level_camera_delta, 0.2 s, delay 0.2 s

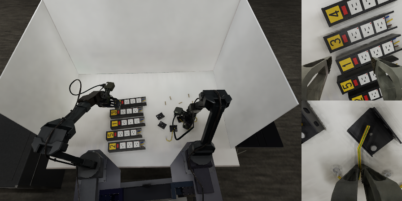R 233 1058 411, 0 100 -2, 49 1 87, 1. L -252 887 462, 15 97 19, 96 -10 -25, 68. Camera 1071, -2 87 49, 100 2 0

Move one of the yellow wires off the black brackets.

R543475514499516500499 L500500500500500500500
